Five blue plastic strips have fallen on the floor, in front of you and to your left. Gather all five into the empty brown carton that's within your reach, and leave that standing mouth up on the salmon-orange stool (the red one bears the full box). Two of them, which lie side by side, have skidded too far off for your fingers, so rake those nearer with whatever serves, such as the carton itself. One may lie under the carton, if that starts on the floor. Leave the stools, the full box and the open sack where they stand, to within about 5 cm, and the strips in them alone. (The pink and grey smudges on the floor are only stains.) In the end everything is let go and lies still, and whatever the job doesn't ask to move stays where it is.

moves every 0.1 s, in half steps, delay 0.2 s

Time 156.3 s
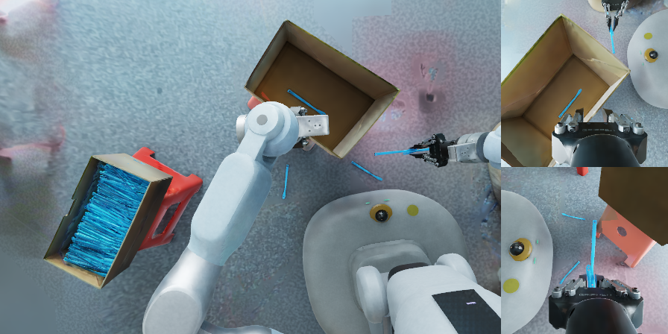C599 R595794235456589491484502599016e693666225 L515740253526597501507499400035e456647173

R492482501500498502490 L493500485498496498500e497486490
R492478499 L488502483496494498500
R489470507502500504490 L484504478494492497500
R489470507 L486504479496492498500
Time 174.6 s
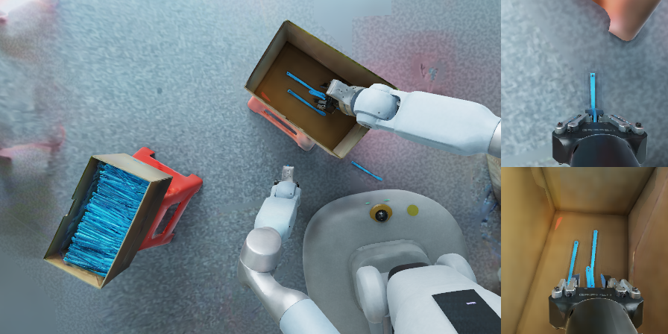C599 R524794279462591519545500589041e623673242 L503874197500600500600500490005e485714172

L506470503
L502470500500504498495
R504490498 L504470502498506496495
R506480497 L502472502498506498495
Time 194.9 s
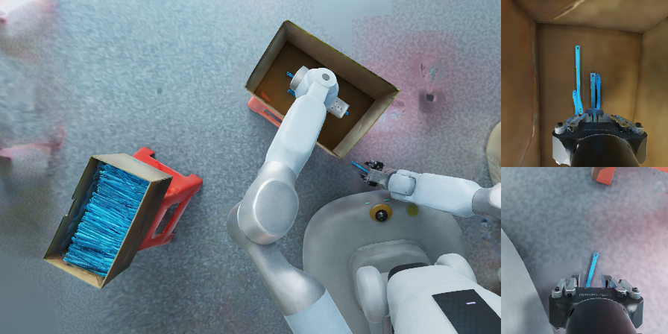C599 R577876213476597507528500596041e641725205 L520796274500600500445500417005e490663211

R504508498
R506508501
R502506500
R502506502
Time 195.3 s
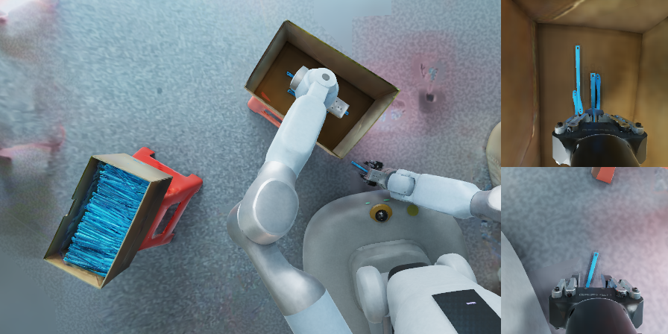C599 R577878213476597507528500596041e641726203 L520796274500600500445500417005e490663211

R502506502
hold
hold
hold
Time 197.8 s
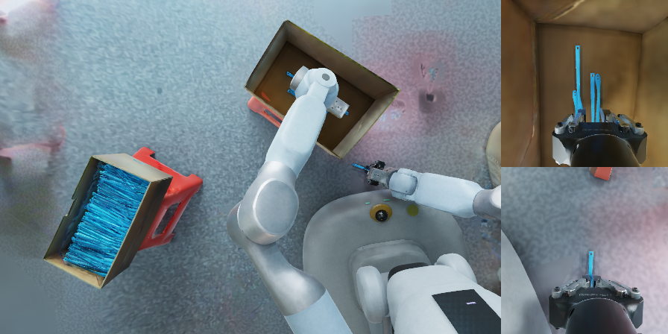C599 R579875214477597507528500596006e644725205 L520796274500600500445500417034e490663211

R500470500e536492505
R498470500e536494503
R498470496
R496480496
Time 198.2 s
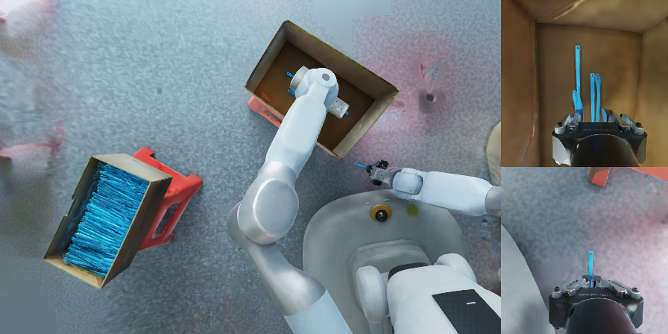C599 R580870215477597507528500596006e649723207 L520796274500600500445500417035e490663211

R496478504 L500488502
R498474504 L500476502
R499470506 L498468502
R498470504502500504495 L500468500
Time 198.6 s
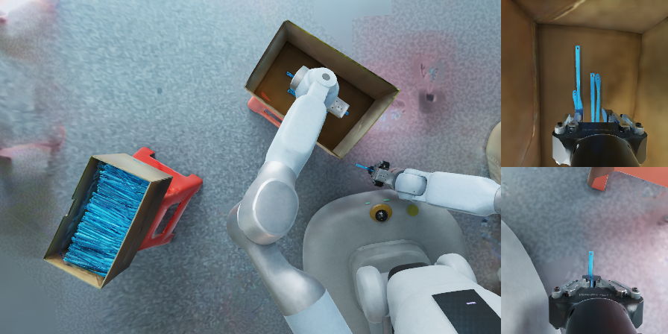C599 R580866214477597506528500596006e654721209 L520795274500600500445500417035e490662211

R498470504 L502468500
R500470502 L502468500
R498468504 L500466502
R498468504 L500466502
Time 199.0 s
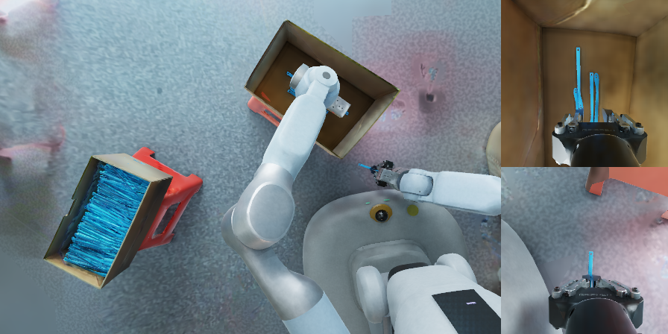C599 R581860215476597507528500596006e658718211 L519789275500600500445500417035e488659210

R496478502 L502478502e487494491
R496480504 L502478500e485496491
R500476504500500502495e508478521 L502476496
R501470508e510474525 L498470500
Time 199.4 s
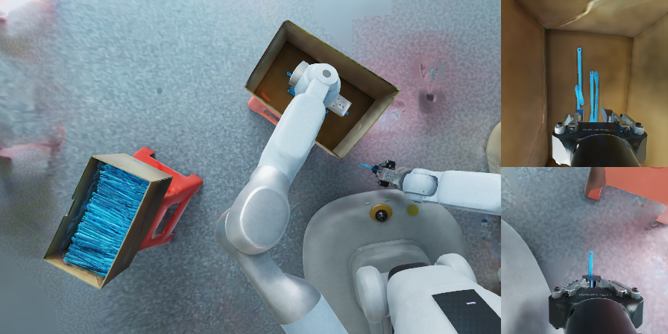C599 R582855215476597507528500596006e662715214 L519784275500600500445500417035e486655209

R499468508500498502495 L498466502
R500470502 L498466502502498498500
R500470502500498504495 L500468502
R500470504 L498468500
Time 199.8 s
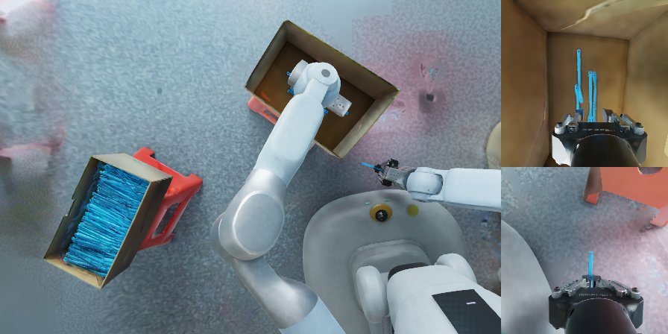C599 R582849217475597506528501596006e665711217 L518778275500600501445501416035e484653208

R500470504 L500468500
R496480502 L500476502
R496480504e498480520 L498476500
R499474506e502474524 L496472498500498498500
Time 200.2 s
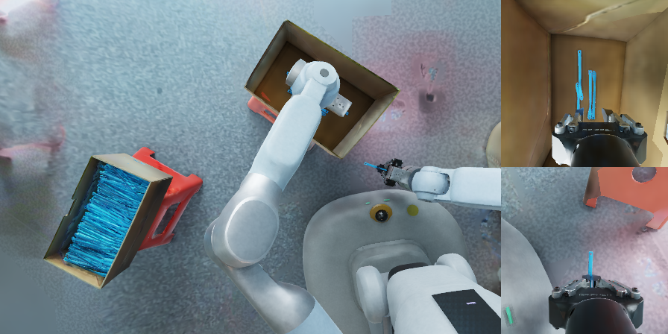C599 R583844218473596506527501596006e668708218 L518773275500600501445501416035e482650206

R497470508502498504495 L494468499e479492484
R500470504 L496468500502498498500e479494484
R500472502 L498468500
R498470504 L496468500500498498500
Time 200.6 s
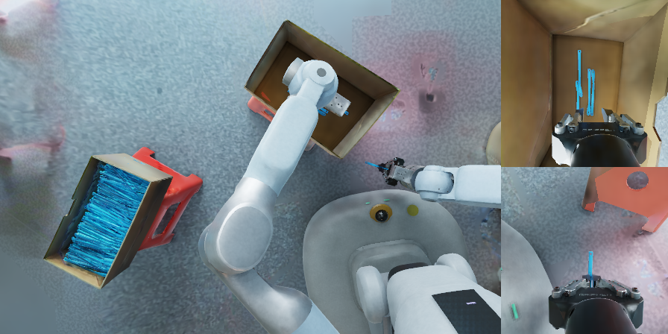C599 R584839219472596506527502596006e669703222 L516767275501600502447502415035e479647204

R497470506502500504495e504472518 L496466502
R497470508e502470522 L496468500502498498500
R500478504 L498476500
R500478504 L496478496
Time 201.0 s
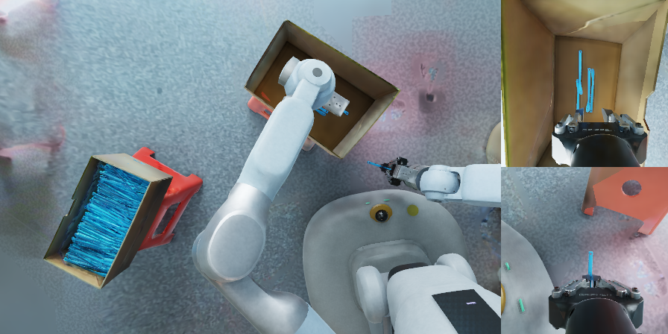C599 R584833220471595507527502596006e671699224 L515761275502600502448503415035e477645202

R502476502 L494474495500498498500
R499472506500498502495 L490468497500496496500
R497470506e504472516 L490468497
R499470508500500504495e502470518 L490470495502498498500
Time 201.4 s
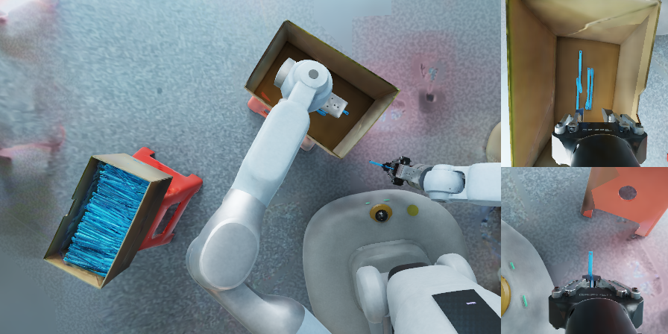C599 R584828221470595506527502596006e673695226 L513757274503600503449504414035e475643199

R497470508 L494470495502498498500e480498480
R499472506 L492470495500496498500e482500480
R498470502 L494472495500496496500
R498478502502498502495 L496480496
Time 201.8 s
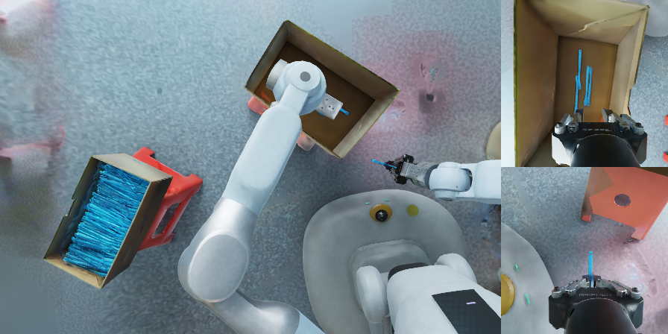C599 R584823223469595506527503596006e674691228 L511751273504600503451505413035e472641196

R497478506 L492478495502496498500
R497474506500500504495e499472514 L491476491502496496500
R497470506e498466518 L485474491502494496500
R499470506 L487474491
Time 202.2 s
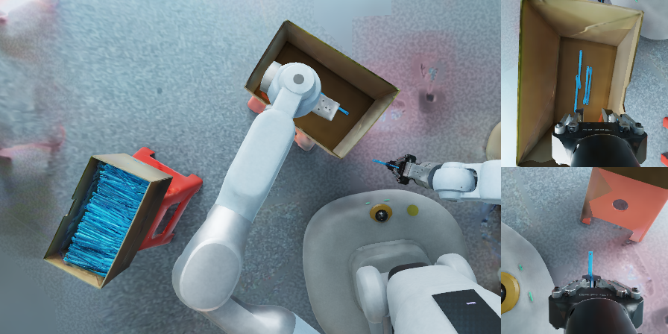C599 R584818223468594506527503596006e676687229 L509747272506600505454507412035e469640193

R497470506502498502495 L489474489500496498500
R499470506502500502495 L489474491500494496500
R499470506500500504495 L487474491502494496500
R497470506e505472509 L485474491502494498500
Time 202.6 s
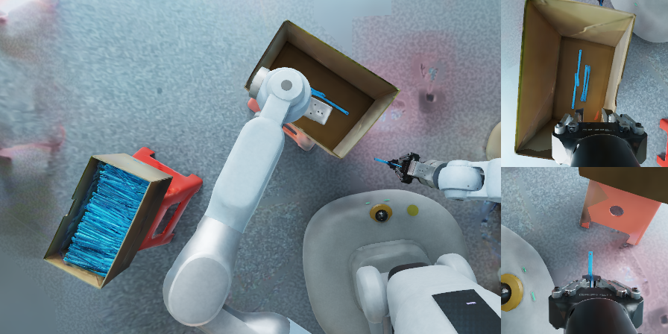C599 R585812225467594506526503596006e677681231 L506743270507600505457508410035e466638188

R495478506e495474512 L491480493
R496478504 L491482491500496498500
R496474504502498502495 L487484485500494496500
R497470508 L481482484502492496500
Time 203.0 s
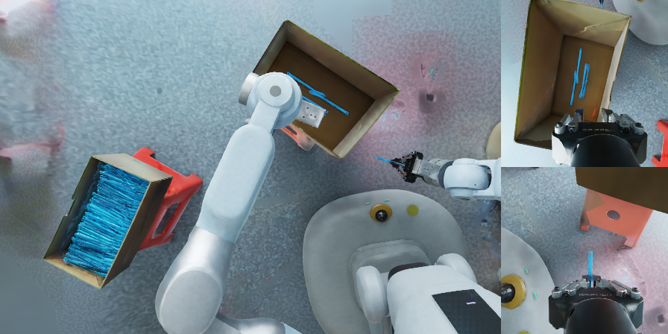C599 R585807226465594506526504596006e679677232 L503739268508599506460509409035e463637184

R499470506500500504495 L483482484502492496500
R497470506 L485480485502492496500
R495470508e501470508 L483480484500492496500
R493468505502498504495e497468510 L483482484500492496500
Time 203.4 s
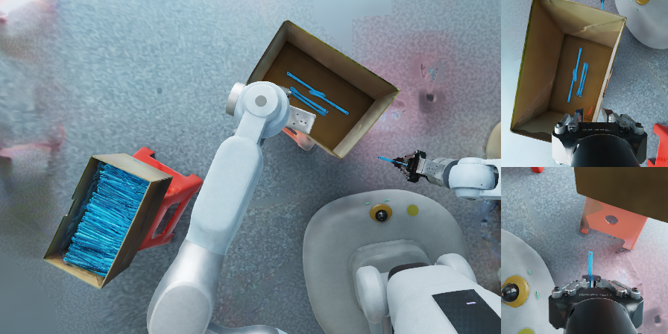C599 R585802228464593506526504596006e681673232 L499736265510599508466511406035e460637178

R495468506 L483482484502492496500
R500480502 L489486489
R498480502 L489488487500496498500
R498474504500500502495 L486490483500494496500e492492477
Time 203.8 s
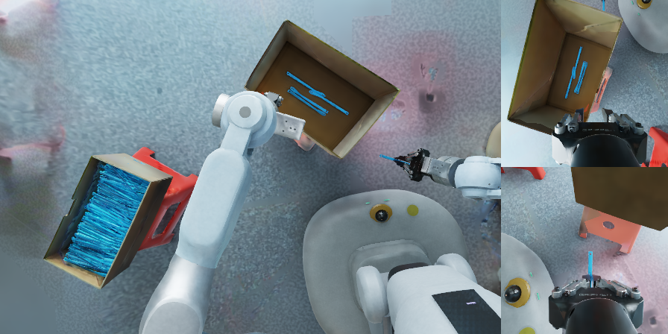C599 R584796229462592507525503597006e682668233 L495734262512599509471512405035e457636173

R495468508 L482490480500490496500
R495470506500500504495e502470504 L480492480500490498500
R495470506e499468506 L482492478500492496500
R497470506 L482492478500492496500
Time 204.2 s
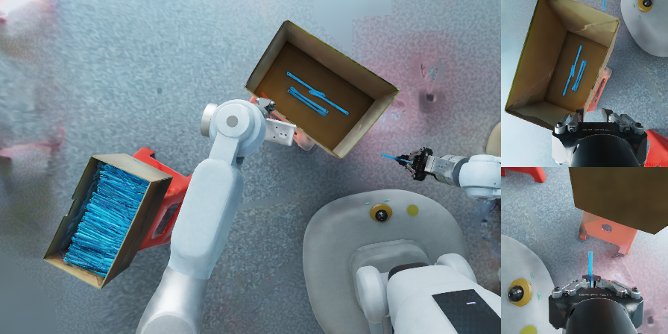C599 R584791230461592506526504596006e683664233 L491732259513599510477513403035e455636168

R495470506502498502495 L482492478500492496500
R495470506 L482492478500492496500
R498478504 L487494485500494498500
R496478504500500504495 L489498485500494498500
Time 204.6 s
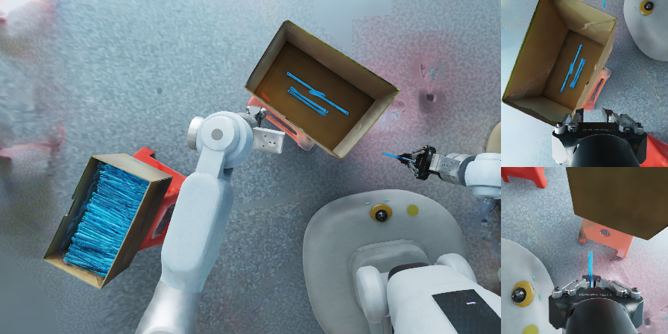C599 R584786231460592507525504597006e684660233 L488731256515598511483514402035e453637162

R496474504e500472502 L486498479500492496500
R493470509e498468504 L480498476498490496500
R493470507502498502495 L482498478498492496500
R495472506502500504495 L484498478500492496500
